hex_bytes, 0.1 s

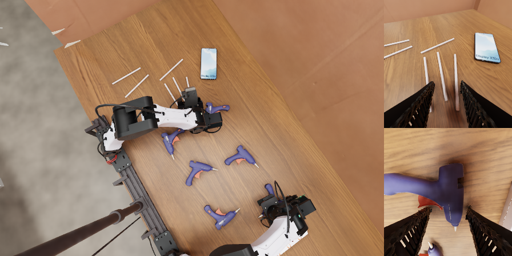R 313 979 -132, 1 100 0, 43 -1 -90, 62. L -14 944 331, -19 55 81, 98 2 22, 45. Camera 999, 1 98 21, 100 -1 0

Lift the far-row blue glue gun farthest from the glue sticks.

7F97FD8148008008004EE800800800800800800835
